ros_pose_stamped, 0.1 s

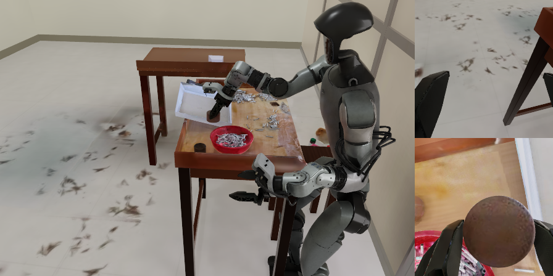R 406 -166 95, 48 0 -88, -14 -99 -8, 53. L 289 222 82, 93 -22 -30, -23 -97 3, 82. Camera 272 914 671, 12 -84 -53, -99 -14 -1
right_pose: {position: {x: 0.4059, y: -0.1665, z: 0.0946}, orientation: {x: -0.966, y: 0.077, z: -0.248, w: 0.021}}
right_gripper: {position: 0.0526}
left_pose: {position: {x: 0.2893, y: 0.2225, z: 0.0825}, orientation: {x: 0.801, y: -0.082, z: 0.587, w: 0.080}}
left_gripper: {position: 0.0818}

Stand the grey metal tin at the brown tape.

right_pose: {position: {x: 0.4100, y: -0.1621, z: 0.1103}, orientation: {x: -0.965, y: -0.010, z: -0.262, w: 0.025}}
right_gripper: {position: 0.0117}
left_pose: {position: {x: 0.2893, y: 0.2226, z: 0.0825}, orientation: {x: 0.801, y: -0.082, z: 0.587, w: 0.080}}
